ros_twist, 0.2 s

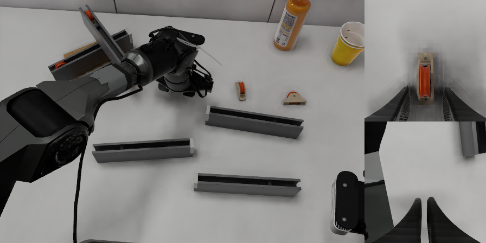R 170 -271 106, 2 27 -96, 99 -13 -2, 4. L 466 24 14, 28 -3 -96, -17 -99 -2, 31. Camera 25 -23 687, 47 5 -88, 10 -100 0

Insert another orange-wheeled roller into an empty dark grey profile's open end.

right_twist: {linear: {x: 0.000, y: 0.000, z: 0.000}, angular: {x: 0.00, y: 0.00, z: 0.00}}
right_gripper: {position: 0.004}
left_twist: {linear: {x: 0.001, y: -0.001, z: 0.002}, angular: {x: -0.02, y: 0.02, z: 0.00}}
left_gripper: {position: 0.000}
